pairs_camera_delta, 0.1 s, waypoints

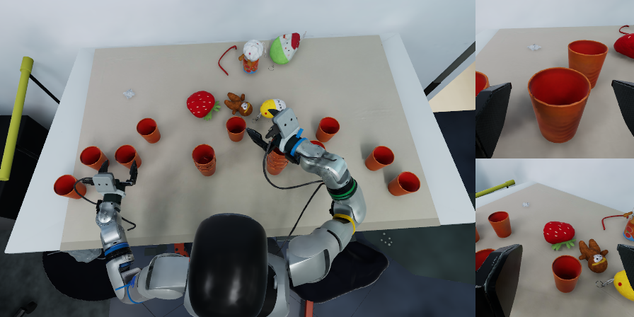R 61 -98 707, -67 -56 49, 72 -65 24, 81. L -362 16 827, 0 -88 47, 100 -1 0, 81. Camera 872, 0 -38 -93

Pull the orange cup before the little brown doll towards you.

R: position x=-21 y=-10 z=+15 rotation rx=-1.8 ry=+2.3 rz=+4.7 grip=+1 | L: position x=+0 y=+0 z=+0 rotation rx=+0.0 ry=+0.0 rz=-0.1 grip=+1
